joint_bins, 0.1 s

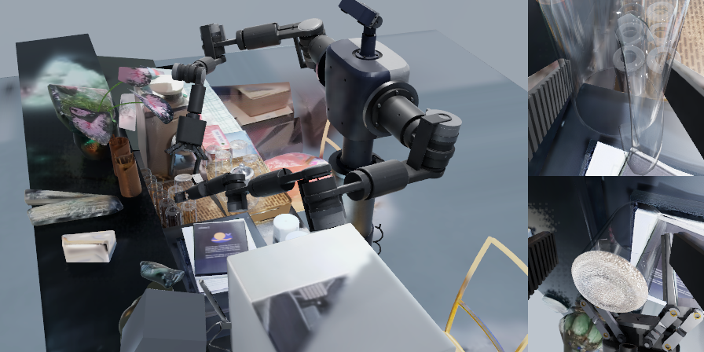R joints -16 62 23 -90 72 69 146, 580 -97 301, 36 47 -81, -93 7 -37, 73. L joints -9 76 40 -83 12 -7 -103, 584 -52 251, 29 -73 -62, -96 -26 -14, 60. Camera 868 1475 1382, -28 -78 -56, -94 34 0

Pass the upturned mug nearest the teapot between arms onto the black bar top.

134 118 113 116 128 114 116 255 128 128 128 128 128 128 128 141
